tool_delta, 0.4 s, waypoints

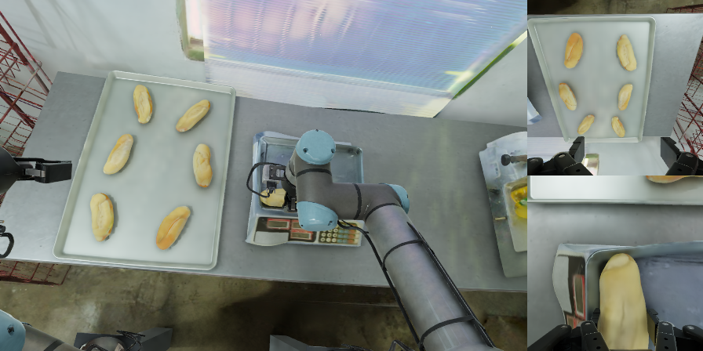R 176 841 294, 0 100 0, 5 0 100, 55. L -322 540 232, 3 87 49, -100 -1 8, 88. Camera 972, 12 91 39, 99 -13 0

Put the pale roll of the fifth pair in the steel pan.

R500500502500500500506
